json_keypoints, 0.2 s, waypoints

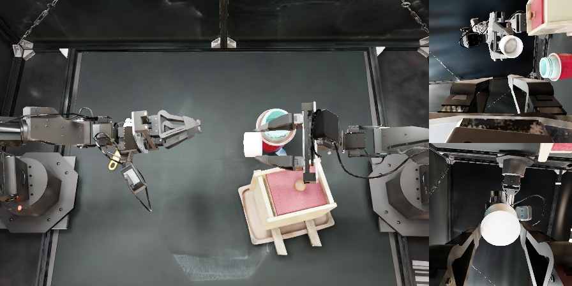R 44 -74 255, 4 97 -22, -100 3 -9, 47. L 71 53 278, 3 -100 0, 8 1 -100, 21. Camera -202 0 959, 33 2 -94, 1 -100 -2
{"right": {"points": [38.5, -190.6, 281.7, 77.1, -74.5, 258.1, 10.5, -72.8, 252.4]}, "left": {"points": [67.2, 172.7, 278.1, 73.0, 52.9, 257.3, 69.7, 52.7, 298.2]}}

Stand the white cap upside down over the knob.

{"right": {"points": [19.4, -205.6, 311.3, 38.6, -98.9, 258.6, 15.8, -98.7, 255.7]}, "left": {"points": [67.3, 205.8, 265.3, 86.7, 100.6, 207.0, 79.0, 86.3, 245.3]}}
